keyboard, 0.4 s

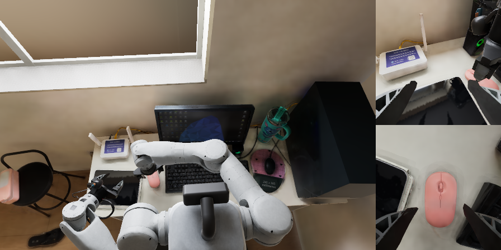R -199 1125 319, 2 100 -8, 94 1 34, 76. L -361 1035 283, 29 58 76, 94 -4 -34, 82. Camera 1176, -1 88 48, 100 1 0

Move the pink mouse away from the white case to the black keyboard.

R> d1 f27 s2 x8
